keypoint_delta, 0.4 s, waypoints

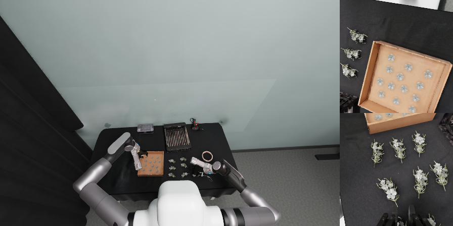R 158 1183 421, -64 74 23, 34 0 94, 17. L -213 1127 516, 29 96 2, -91 29 -30, 31. Camera 1277, -1 76 65, 100 1 0

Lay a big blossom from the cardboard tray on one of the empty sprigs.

R465513485497495505494495497 L498500500506498531496502467
